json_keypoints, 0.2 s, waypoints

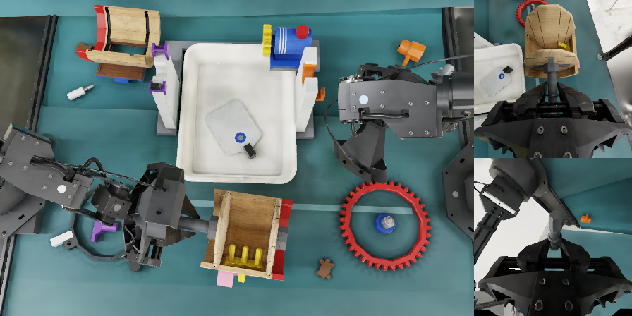R 117 -279 207, 35 -75 -57, 63 64 -45, 19. L -77 85 106, -10 -66 -74, -99 15 0, 22. Camera -176 0 785, 30 2 -95, 3 -100 -1
{"right": {"points": [76.1, -189.1, 275.6, 105.4, -290.9, 216.0, 129.6, -266.4, 198.6]}, "left": {"points": [-64.9, 164.9, 195.3, -97.6, 88.5, 106.3, -56.4, 82.1, 106.4]}}

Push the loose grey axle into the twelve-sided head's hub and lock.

{"right": {"points": [43.1, -168.6, 265.3, 100.5, -260.9, 212.8, 111.9, -242.3, 198.9]}, "left": {"points": [-64.8, 164.9, 195.3, -91.2, 87.5, 106.3, -62.7, 83.1, 106.3]}}
